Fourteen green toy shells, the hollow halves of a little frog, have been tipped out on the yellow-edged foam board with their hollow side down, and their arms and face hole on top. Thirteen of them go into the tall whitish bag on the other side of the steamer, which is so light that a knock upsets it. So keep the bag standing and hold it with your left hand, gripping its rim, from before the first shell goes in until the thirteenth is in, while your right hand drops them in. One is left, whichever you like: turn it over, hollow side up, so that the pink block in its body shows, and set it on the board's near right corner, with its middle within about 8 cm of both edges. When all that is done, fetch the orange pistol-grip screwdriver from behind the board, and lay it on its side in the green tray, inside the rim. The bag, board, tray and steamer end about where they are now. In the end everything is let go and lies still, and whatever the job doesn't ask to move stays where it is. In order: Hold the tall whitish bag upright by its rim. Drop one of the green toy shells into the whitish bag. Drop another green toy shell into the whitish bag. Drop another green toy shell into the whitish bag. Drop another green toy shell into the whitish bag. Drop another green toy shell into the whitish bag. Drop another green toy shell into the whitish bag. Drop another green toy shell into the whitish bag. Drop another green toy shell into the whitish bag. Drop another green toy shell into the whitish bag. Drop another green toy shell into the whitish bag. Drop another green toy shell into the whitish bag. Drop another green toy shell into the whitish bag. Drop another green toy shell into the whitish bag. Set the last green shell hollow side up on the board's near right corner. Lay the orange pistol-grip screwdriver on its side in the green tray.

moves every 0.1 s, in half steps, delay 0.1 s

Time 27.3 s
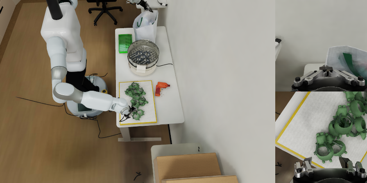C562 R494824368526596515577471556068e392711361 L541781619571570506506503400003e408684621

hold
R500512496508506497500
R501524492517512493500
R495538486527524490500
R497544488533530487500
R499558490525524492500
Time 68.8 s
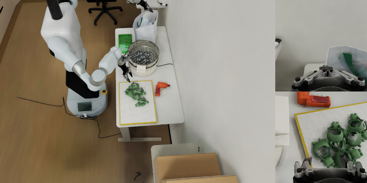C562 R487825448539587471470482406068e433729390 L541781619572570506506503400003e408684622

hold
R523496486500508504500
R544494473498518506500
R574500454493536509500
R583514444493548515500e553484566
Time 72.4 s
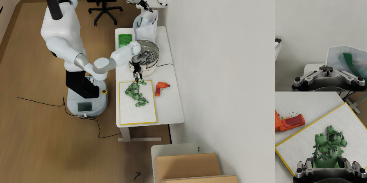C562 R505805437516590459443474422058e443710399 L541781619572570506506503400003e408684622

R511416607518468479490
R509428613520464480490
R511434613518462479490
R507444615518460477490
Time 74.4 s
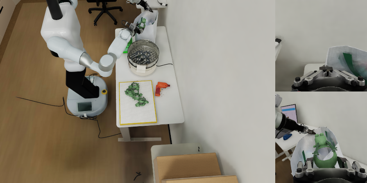C562 R514766561546534582578529444058e449722415 L541781619572570506506503400003e408684622

R501520635511476489490e517556612
R497520610506486495490
R495518586502494498490
R494508550502498498530
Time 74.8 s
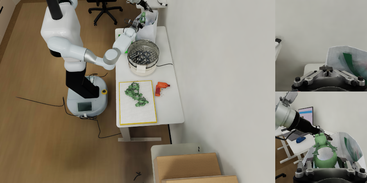C562 R516769585537526589586526457058e452730433 L541781619572570506506503400003e408684622

R494506520500498500530
R500508502500500500526
R502504500500500500509
R500504500
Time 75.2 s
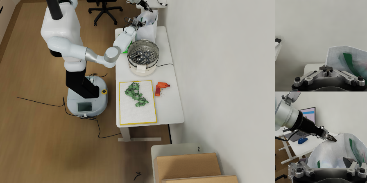C562 R515769588537525590587526457086e453731437 L541781619572570506506503400003e408684622

R500504500
hold
hold
R492496475498500502488
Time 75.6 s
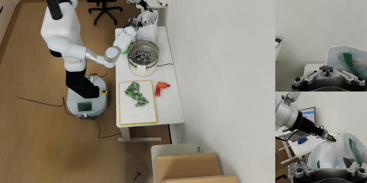C562 R515769587537525590587526457087e452730434 L541781619572570506506503400003e408684622

R486490449496500502488
R488482403492504503491
R488480371488508505500
R488480355483510507500e466482375
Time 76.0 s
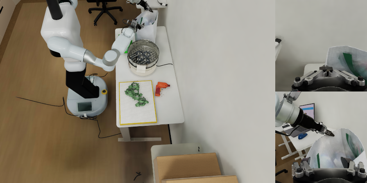C562 R511769575536531588586526455076e451728425 L541781619572570506506503400003e408684622

R486486352481512509500e457486380
R486492354481512511500
R484502354477512512500
R487502357475514510500
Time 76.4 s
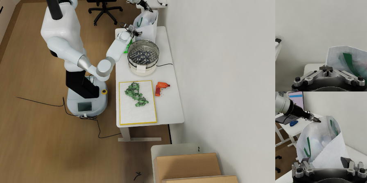C562 R506770543539549578579525444075e442722401 L541781619572570506506503400003e408684622

R485504358475516510500
R483510362475516510500
R483516364473514512500
R481524364471514512500
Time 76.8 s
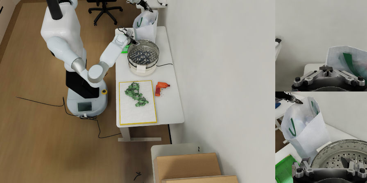C562 R501774516540567562571519433075e433715387 L541781619572570506506503400003e408684622

R485526366471516512500e456452452
R480534370473516512500e459430461
R484536370473514512500
R484542370471514512500
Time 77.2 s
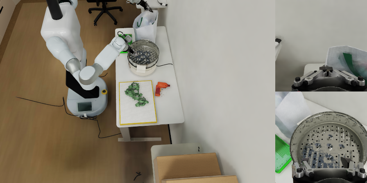C562 R497782493538580545563513424075e427706380 L541781619572570506506503400003e408684622

R488546373471514510500
R484556380473512510500
R483564382475512510500
R483578390477512510500
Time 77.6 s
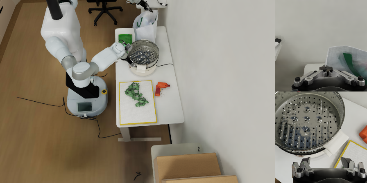C562 R493794467534591525556502417075e422694378 L541781619572570506506503400003e408684622

R486588395477512510500e504488506
R485604413481510509500e519498516
R488610427483508507500
R486594453489504507500
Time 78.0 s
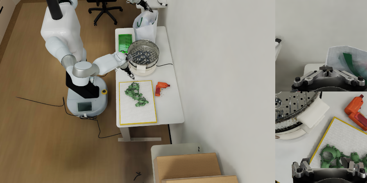C562 R490815446530595508549492413075e424692379 L541781619572570506506503400003e408684622

R488578473494502504500
R495542492e521498518
R494516498e513488515
R504498500
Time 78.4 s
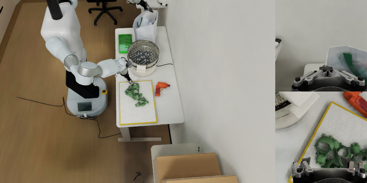C562 R488826442528596505548491413075e427695382 L541781619572570506506503400003e408684622

R506496502
hold
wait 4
R511514511494500498492
R522530522487502493492
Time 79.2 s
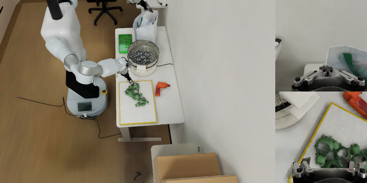C562 R490826442529596503547489412073e430695385 L541781619572570506506503400003e408684622

R526560526483500491494
R526582522483498491500e573538586
R515576509488498497500e555532569
R508558503494498502500
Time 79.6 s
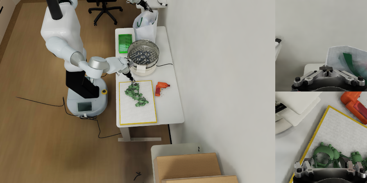C562 R496836445536593494545478413068e439699395 L541781619572570506506503400003e408684622

R508538499
R504530498
R502518500500498502460
R500508500500498500460
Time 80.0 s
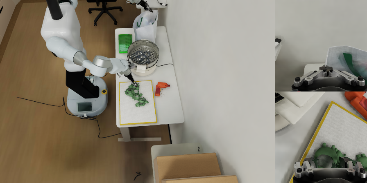C562 R498843445535593493545477414063e443703400 L541781619572570506506503400003e408684622

R500502498498500500460
R498504498498500500460e505494508
R496480502500500502460
R494456502
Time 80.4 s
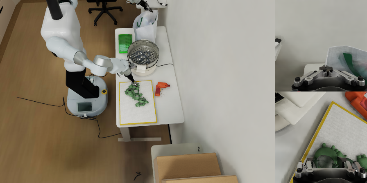C562 R498843445535593492545476414058e443702401 L541781619572570506506503400003e408684622

R500416506
R502392504
R508392505
R510406501
